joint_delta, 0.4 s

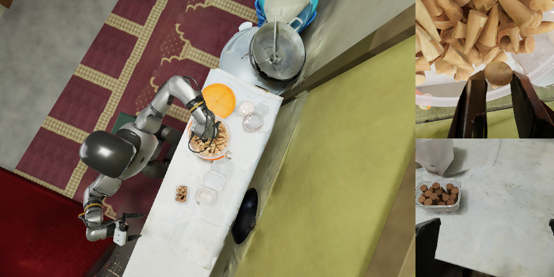R joints 23 -35 -66 -43 18 63 79, 170 -283 213, 75 30 -59, 38 -93 0, 82. L joints -138 90 -127 -11 12 -54 -67, 253 240 224, 28 17 -94, -12 98 15, 16. Camera 249 171 1035, -2 4 -100, 86 50 0

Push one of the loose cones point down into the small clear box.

R519496549532548426458494 L492458492488379606461493
